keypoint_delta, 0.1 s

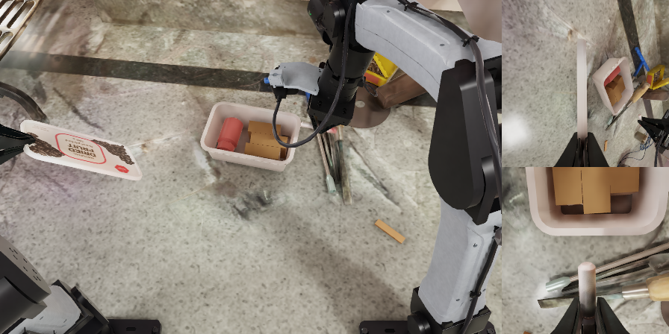R 98 609 455, -17 99 -1, 24 5 97, 11. L -328 493 349, 45 75 49, 48 -67 57, 5. Camera 730, -3 85 52, 100 3 0

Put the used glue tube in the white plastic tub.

R462510523510502510505501488 L500500500498504497502497503
